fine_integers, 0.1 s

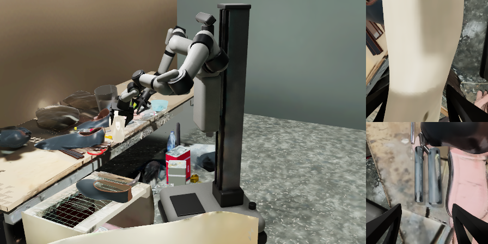R 331 -429 70, 62 29 -73, 43 -90 1, 59. L 463 21 166, 24 -20 -95, -97 0 -25, 61. Base. Camera 588 1745 796, -23 -91 -34, -97 24 0
33111,-42881,6989,-27096,-6215,-10834,5914,46342,2087,16555,-21432,21982,-4959,6115,0,0,0

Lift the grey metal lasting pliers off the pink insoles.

34809,-42330,5893,-26999,-6248,-11065,6066,46342,2087,16556,-21432,21982,-4959,2073,-6,-1,3
